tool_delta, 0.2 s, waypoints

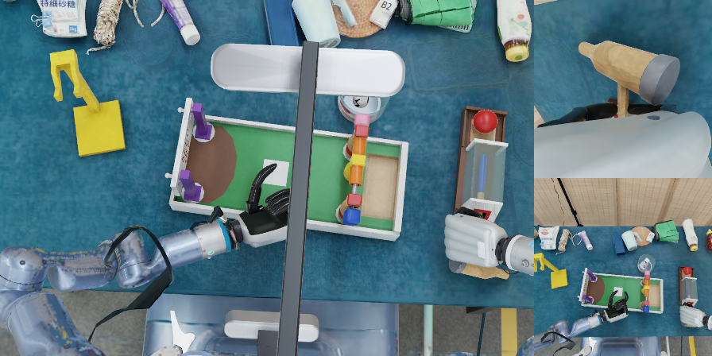R 386 1199 239, 41 89 19, -91 39 14, 11, tips -5 99 109, -22 107 140, -25 79 89, -39 79 74, -58 82 68. L 31 1116 344, 19 -20 96, 89 45 -8, 36, tips 4 93 124, 24 123 145, 24 77 86, 39 75 74, 56 75 66. Camera 1244, 0 96 28, 100 0 0

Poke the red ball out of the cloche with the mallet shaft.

R492500502500500499489t500500500m500500500 L500500500500500500507t500500500i500500500
